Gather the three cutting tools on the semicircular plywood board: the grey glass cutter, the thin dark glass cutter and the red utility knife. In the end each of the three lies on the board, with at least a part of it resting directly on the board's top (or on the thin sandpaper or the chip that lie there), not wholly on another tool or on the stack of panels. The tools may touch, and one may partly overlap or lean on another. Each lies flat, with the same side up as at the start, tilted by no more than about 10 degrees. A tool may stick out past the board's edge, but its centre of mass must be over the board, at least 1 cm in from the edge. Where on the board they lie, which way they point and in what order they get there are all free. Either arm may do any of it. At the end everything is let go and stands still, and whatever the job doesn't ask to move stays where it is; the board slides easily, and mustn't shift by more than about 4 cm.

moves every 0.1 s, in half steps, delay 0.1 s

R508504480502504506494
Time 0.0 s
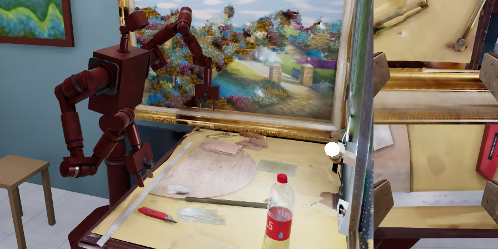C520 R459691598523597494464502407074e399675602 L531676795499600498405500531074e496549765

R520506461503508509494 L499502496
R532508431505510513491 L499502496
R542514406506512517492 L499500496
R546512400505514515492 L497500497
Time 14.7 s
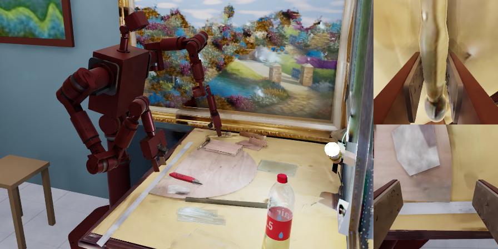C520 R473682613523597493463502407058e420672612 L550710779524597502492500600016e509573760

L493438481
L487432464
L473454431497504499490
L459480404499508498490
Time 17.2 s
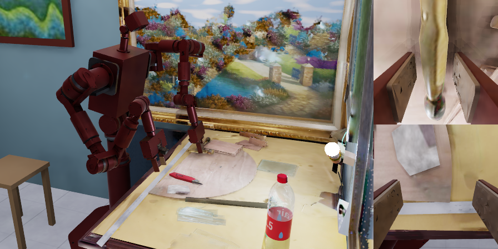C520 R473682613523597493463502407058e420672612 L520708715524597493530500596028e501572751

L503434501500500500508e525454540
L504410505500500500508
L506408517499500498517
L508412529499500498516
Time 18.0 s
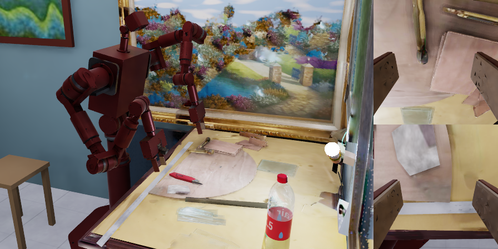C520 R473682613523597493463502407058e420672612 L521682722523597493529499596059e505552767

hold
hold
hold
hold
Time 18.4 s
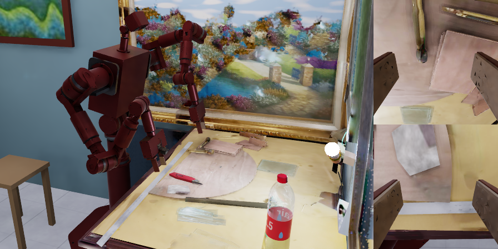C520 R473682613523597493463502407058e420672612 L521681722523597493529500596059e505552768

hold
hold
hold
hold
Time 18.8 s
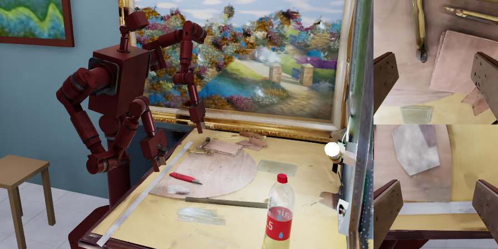C520 R473682613523597493463502407058e420672612 L522681722524597493529500596059e505552768

hold
hold
hold
hold
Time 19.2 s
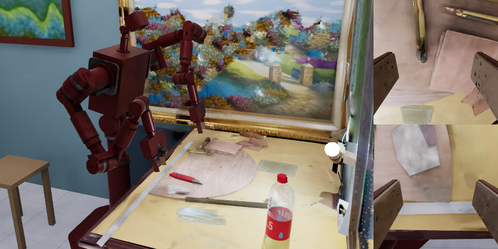C520 R473682613523597493463502407058e420672612 L522681722524597493529500596059e505552768

done
